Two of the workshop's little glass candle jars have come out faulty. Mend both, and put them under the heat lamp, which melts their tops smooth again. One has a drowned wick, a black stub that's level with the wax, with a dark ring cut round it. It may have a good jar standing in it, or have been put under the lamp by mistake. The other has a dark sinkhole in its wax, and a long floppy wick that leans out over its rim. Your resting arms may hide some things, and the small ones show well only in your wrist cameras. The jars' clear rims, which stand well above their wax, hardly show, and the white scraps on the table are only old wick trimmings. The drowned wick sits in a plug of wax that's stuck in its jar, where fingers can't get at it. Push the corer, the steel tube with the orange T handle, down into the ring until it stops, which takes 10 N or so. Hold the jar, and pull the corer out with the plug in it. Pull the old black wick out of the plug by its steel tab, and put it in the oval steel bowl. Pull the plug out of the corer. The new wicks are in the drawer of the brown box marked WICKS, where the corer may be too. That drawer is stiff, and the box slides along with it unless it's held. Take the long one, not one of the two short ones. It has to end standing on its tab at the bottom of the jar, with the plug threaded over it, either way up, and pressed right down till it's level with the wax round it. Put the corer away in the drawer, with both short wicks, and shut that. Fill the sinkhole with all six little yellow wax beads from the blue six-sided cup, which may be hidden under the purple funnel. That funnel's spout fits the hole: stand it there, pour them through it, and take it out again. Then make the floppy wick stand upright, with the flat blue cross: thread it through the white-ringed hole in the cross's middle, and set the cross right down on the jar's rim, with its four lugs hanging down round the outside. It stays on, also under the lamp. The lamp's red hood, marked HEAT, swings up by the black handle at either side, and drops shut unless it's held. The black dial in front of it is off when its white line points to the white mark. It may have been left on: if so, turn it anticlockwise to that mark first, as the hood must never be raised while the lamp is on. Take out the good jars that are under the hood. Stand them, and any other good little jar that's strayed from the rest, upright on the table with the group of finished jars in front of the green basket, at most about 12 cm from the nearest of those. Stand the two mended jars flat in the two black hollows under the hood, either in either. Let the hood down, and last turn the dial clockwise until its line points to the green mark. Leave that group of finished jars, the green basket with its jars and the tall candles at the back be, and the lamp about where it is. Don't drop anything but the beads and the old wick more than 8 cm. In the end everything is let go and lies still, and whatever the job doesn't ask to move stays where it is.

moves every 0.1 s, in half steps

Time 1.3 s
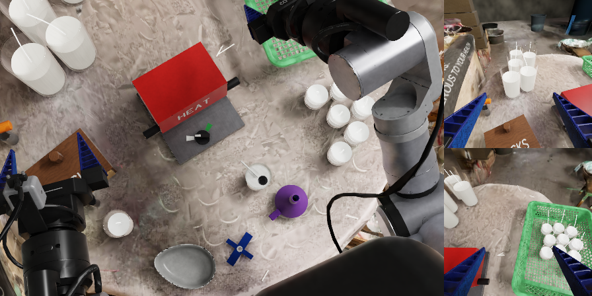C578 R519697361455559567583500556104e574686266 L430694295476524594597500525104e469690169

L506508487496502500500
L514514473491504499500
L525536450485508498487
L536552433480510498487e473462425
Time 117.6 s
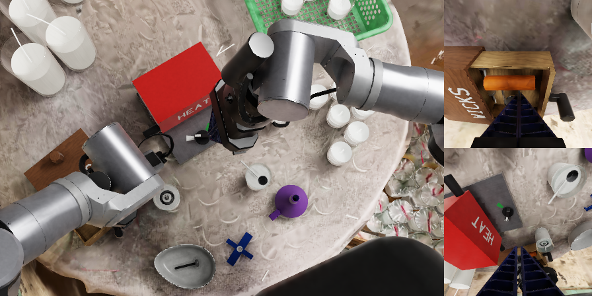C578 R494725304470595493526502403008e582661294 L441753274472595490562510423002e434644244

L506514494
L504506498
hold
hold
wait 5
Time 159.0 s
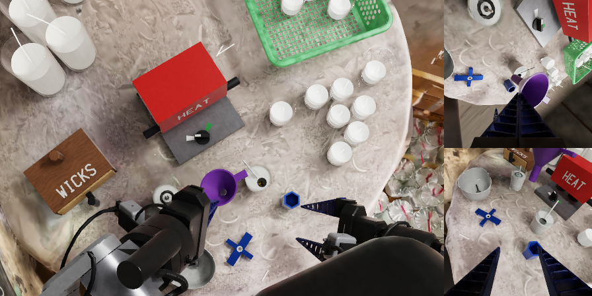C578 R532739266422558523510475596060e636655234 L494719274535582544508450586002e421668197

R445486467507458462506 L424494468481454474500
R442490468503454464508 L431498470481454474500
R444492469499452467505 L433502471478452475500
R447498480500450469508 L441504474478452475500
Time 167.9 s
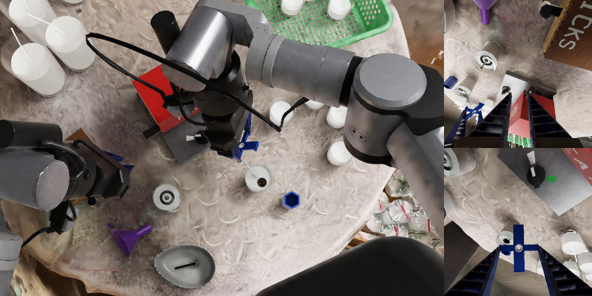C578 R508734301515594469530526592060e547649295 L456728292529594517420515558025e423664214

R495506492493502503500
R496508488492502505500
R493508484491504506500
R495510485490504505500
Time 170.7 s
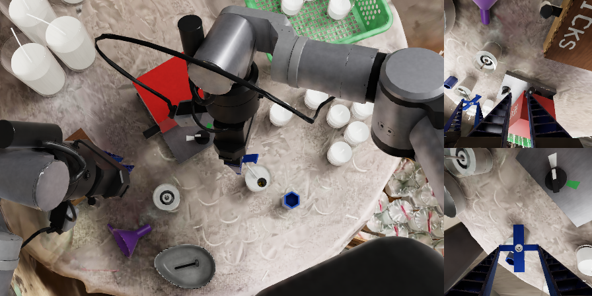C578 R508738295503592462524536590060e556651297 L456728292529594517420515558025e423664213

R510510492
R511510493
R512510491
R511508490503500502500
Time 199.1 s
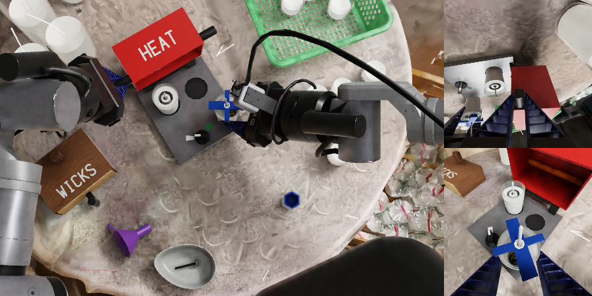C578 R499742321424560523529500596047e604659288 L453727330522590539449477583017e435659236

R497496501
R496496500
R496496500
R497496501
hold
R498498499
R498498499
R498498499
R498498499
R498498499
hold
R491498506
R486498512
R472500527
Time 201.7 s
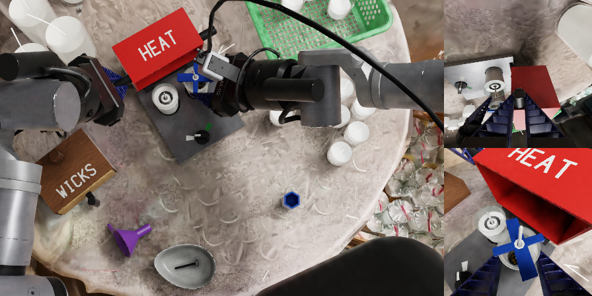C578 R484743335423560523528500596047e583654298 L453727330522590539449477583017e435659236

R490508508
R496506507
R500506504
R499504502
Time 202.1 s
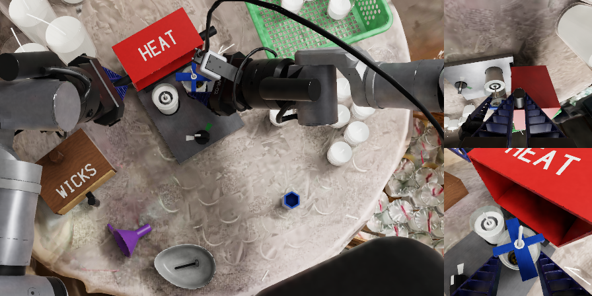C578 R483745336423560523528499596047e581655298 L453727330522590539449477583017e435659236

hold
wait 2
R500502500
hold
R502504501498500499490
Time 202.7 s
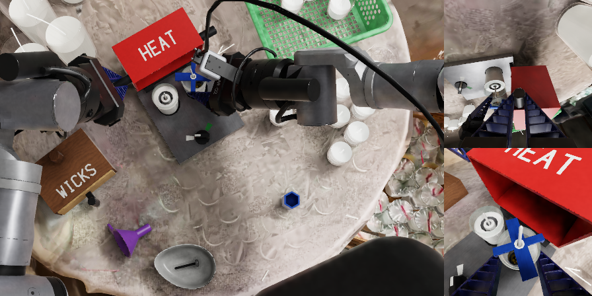C578 R483745336423560523528500596047e580655298 L453727330522590539449477583017e435659236

R502506501
R501502503
R499500502
hold
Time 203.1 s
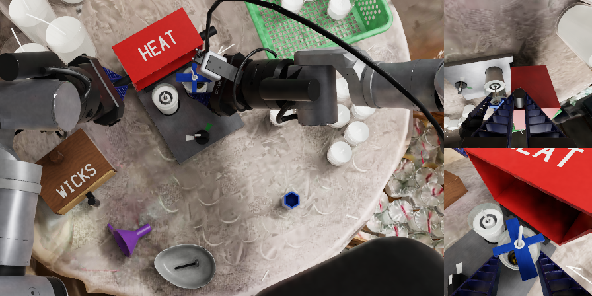C578 R483746336423560523528500596047e580655298 L453727330522590539449477583017e435659236

hold
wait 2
R499502502
hold
R499504502
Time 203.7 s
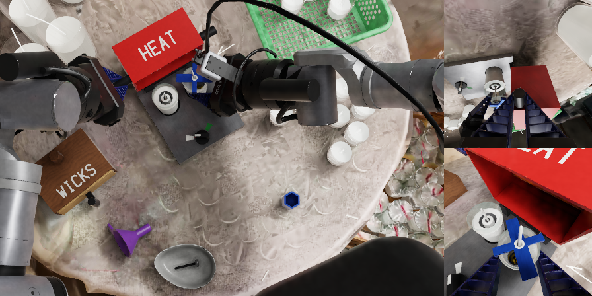C578 R483747336423560522528500596047e579655298 L453727330522590539449477583017e435659236

R499504502
hold
hold
hold
hold
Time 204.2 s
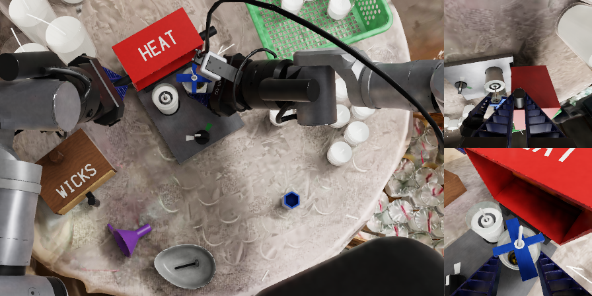C578 R483747336423560523528500596047e579655298 L453727330522590539449477583017e435659236

R500500500499502502515
R500500500499502502515
R501502498498500499512
hold
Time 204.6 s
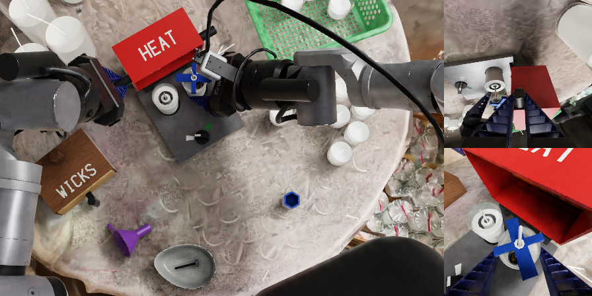C578 R483747336423560522529501596060e579655298 L453727330522590539449477583017e435659236

hold
hold
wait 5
R511494497
R522488495
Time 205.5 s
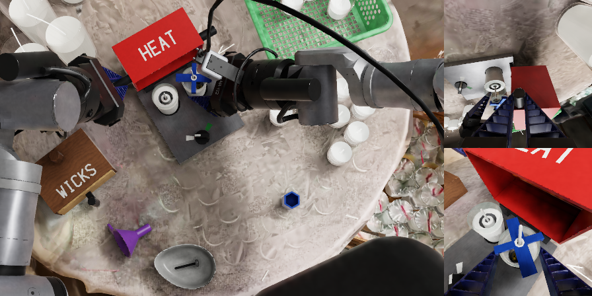C578 R484747336423560522529501596060e579655298 L453727330522590539449477583017e435659236

R542476488
R556468480
R555466459506500483496
R546466439512500465500
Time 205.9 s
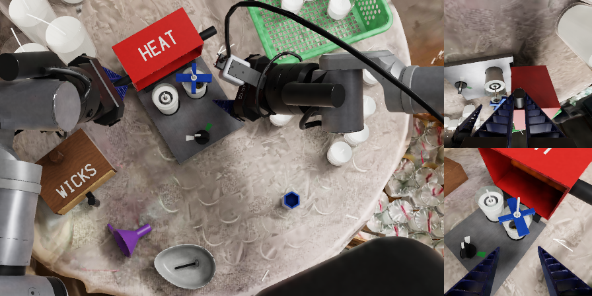C578 R497741331431568525530494595058e593652297 L453727330522590539449477583017e435659236

R517464421509494459487
R506474420508490451489
R499482436506492471488
R497488451501496494493
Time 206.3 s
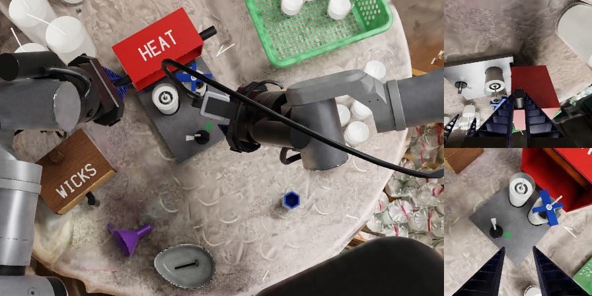C578 R498737318448581526523483596044e591649299 L453727330522590539449477583017e435659236

R508500479
R502500492
hold
hold
hold
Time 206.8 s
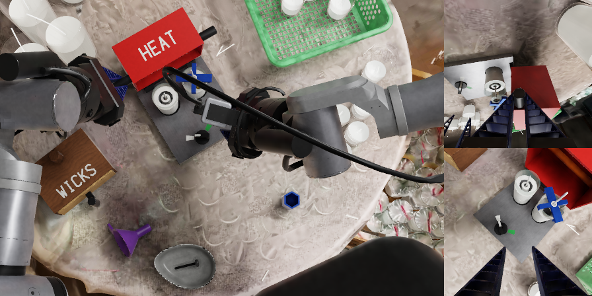C578 R499737315449582526523483596041e592650298 L453727330522590539449477583017e434659236

L503500490
L508502484
L516506470503502499490
L522510460
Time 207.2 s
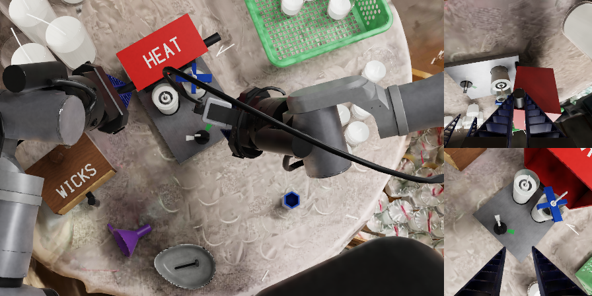C578 R499737315449582526523483596041e592650298 L455727325522589539449476583017e432661232

L525520454
L524526456
L522532460
L521538461
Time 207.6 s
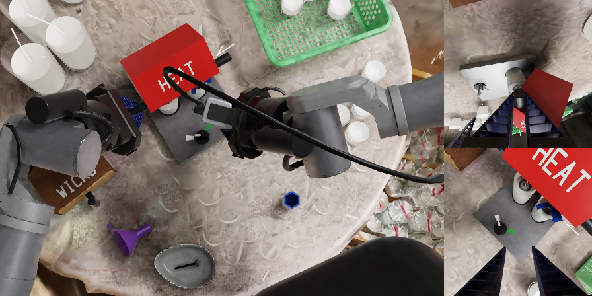C578 R499737315449582526523483596041e592650298 L460732318522589540449476583017e430666224

L517540468
L514540473
L510538480
L507536485
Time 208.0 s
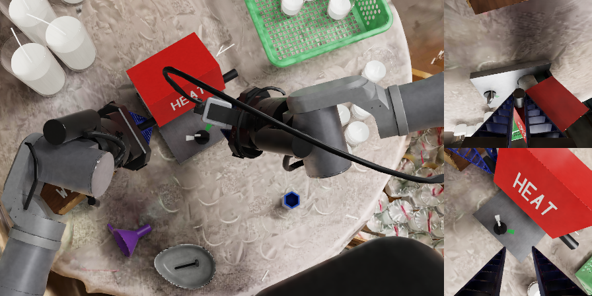C578 R499737315449582526523483596041e592650298 L463740313523589540449476583017e431670220

L503532490
L502528492
L500518496
L499512497
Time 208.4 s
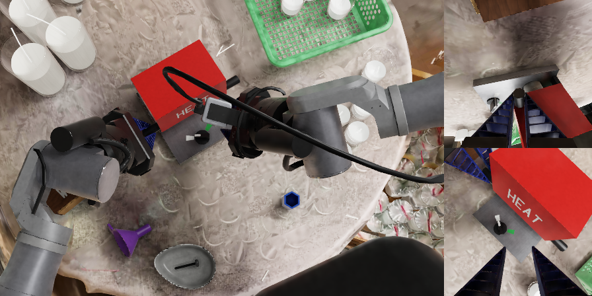C578 R499737315449582526523483596041e592650298 L464744312523589540449476583017e432671219

L499508497e509510496
L498504499e508508498
hold
hold
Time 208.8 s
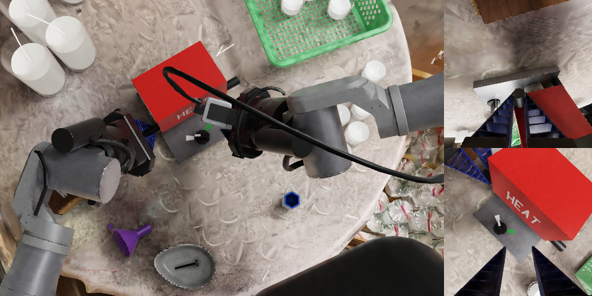C578 R499737315449582526523483596041e592650298 L464745311522589540449476583017e433673219

hold
L498500499500500500522
L498500499500500500522
L498500499500500500518
hold
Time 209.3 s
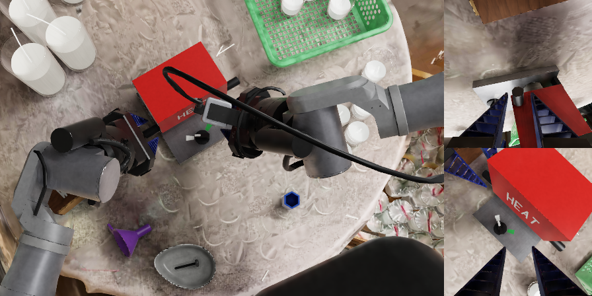C578 R499737315449582526523483596041e592649299 L464745312522589540449476583037e433672219

hold
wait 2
R495500497498496492500 L495490492499504502500
R490500494498494485500 L488478486501508503500
R475498487498488473495 L471450478503516507500
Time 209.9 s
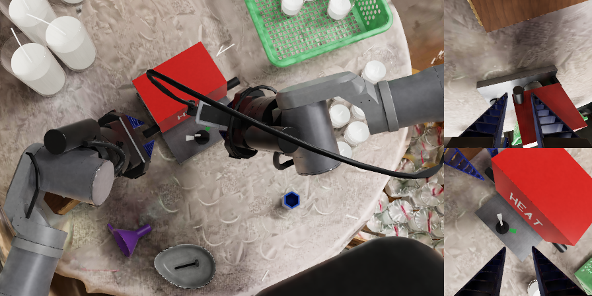C578 R498737314456587523518483597040e585648300 L461742309522589539454475585038e430671217

R468500479495484457495 L459430471505524510500
R459494482496482453495 L445432490512530519500
R460494485496480453500 L439442508515536525500
R471510494497486466500 L445456518515536530500
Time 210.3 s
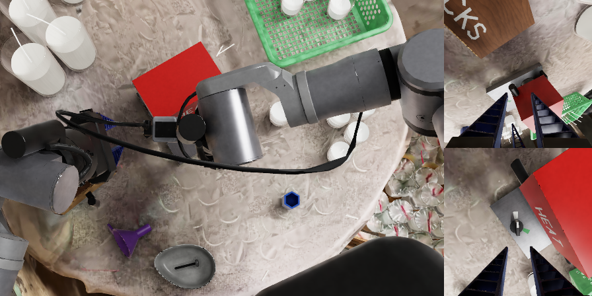C578 R492738308482597515500485599035e562644301 L451731306519590540476465590038e422664214

R477522503499494478500 L452468525514534534500
R496524507500500488500 L469484521510534534500
R495518504 L477490519508532533500
R500510504 L486494512506524525500e504498509
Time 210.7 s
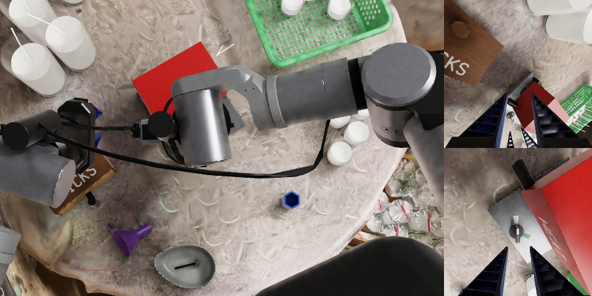C578 R489742309491599514497485599035e552646298 L442726311506589544511455589038e420659216

R498506499 L493498508502516515500
L503500507501508505500
L502500504
hold
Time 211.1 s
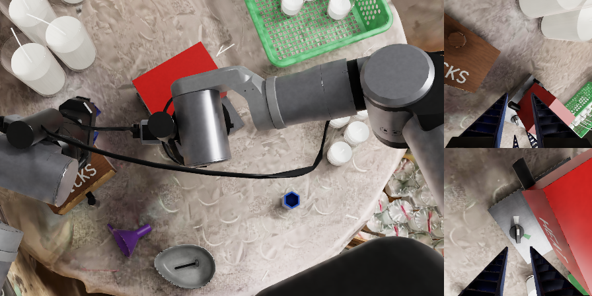C578 R489742309491599514497485599035e552647298 L442726311505589545518455588038e421659217

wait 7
R500508500500500500495
R499518502500500500495
R497532505500500500493
R496540507500502500495
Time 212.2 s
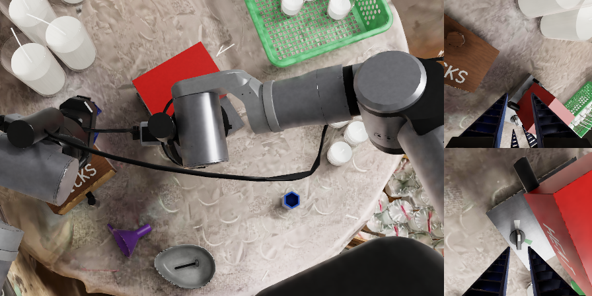C578 R488746309490599514496486599029e551649296 L442726312505589545518455587038e421659217

R499532506
R500520504
R500508504501500498474
R500502500501500498474
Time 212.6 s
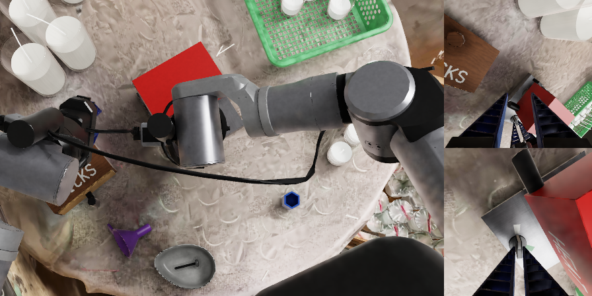C578 R488751310491599514497486599011e549651294 L442726312505589545518455587038e421659217

R500498500500500500488
R500498500500500500492
R500498500500500500492
R502498501500500500492
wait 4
R500500500499510502492
R500500500499520502492
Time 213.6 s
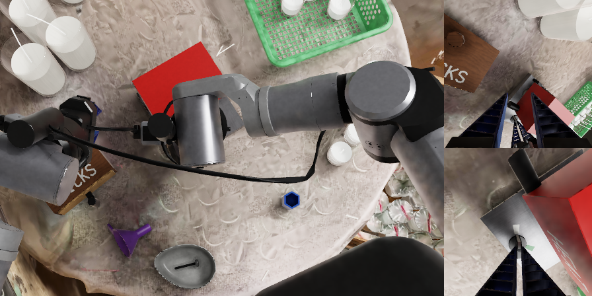C578 R488751310491599514502486599009e549652294 L442726312505589545518455587038e421659217

R500500500497538505492
R500500500496552507492
R500500500495554509492
R500500500495556509492
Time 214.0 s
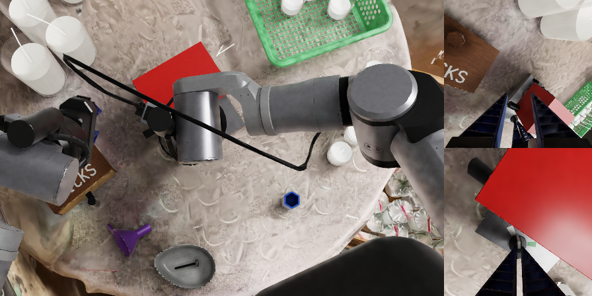C578 R488751310491598515533489594009e550653294 L442726312505589545518455587038e421659217

R500500500495556509492
R500500500493556508493
R499500497492556509493
R498500499495556509493
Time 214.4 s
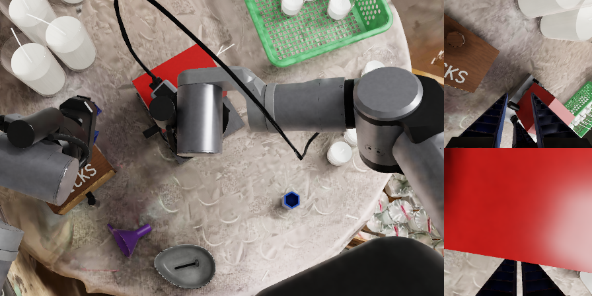C578 R488751310491598515574497568008e551656293 L442726312505589545518455587038e421659217

R498500499495556509493
R498500499495556509493
R499500497494556510493
R499500497494556510493
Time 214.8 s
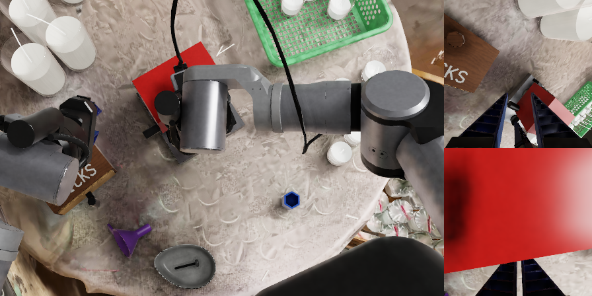C578 R489751311491598515595504531008e553658292 L442726312505589545518455587038e421659217

R497500498494556510493
R497500498495556509493
R498500496495556509493
R497500498494554510493
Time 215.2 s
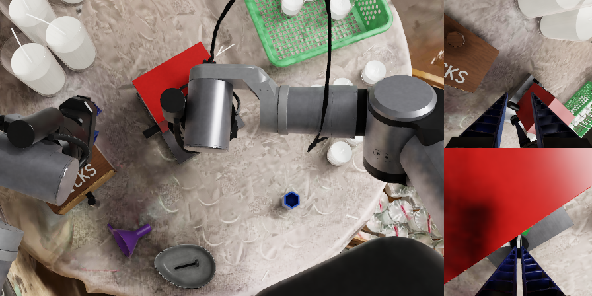C578 R489751311491598516599511489009e556661291 L442726312505589545518455587038e421659217

R497500498494554510493
R497500498494554510493
R497500498496540507492
R497500498497526505492
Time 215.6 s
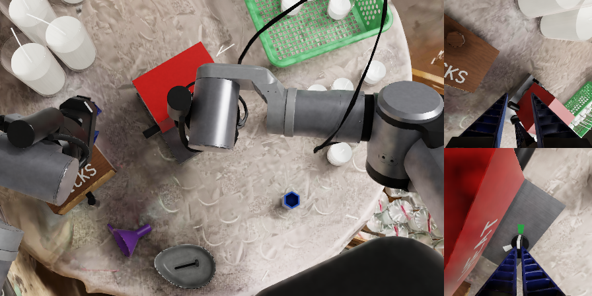C578 R489751310491598515589515456009e558664290 L442726312505589545518455587038e421659217

R497500498498512503492
R497500498
R497500498499500502522
R497500498499500502522
